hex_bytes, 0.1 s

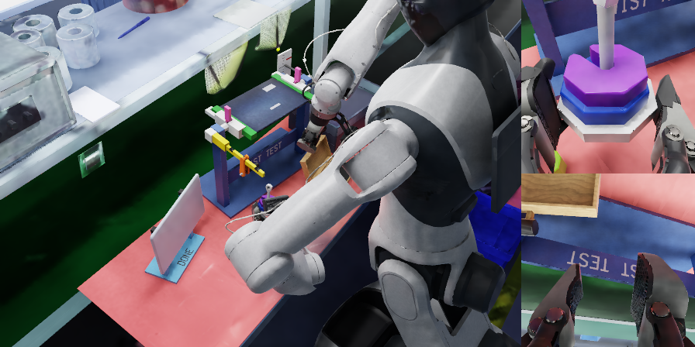R 145 950 1107, -18 97 15, -47 5 -88, 38. L 19 1034 937, -34 3 94, 94 6 34, 68. Camera 1140, 0 69 72, 100 0 0

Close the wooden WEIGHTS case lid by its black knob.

7FC7C781C8097EF804AED7FB7CA7F07FC7F281B911
